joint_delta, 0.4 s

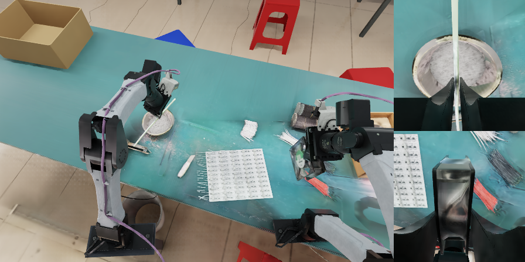R joints -5 61 61 -65 -4 -5, 207 -319 171, 41 3 -91, 3 -100 -3, 40. L joints -13 125 106 -54 7 23, 451 199 68, 26 -18 -95, -60 -80 -1, 7. Camera -48 47 815, 49 0 -87, -3 -100 -2

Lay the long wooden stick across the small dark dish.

R728690617561512495460 L499515490517519519493
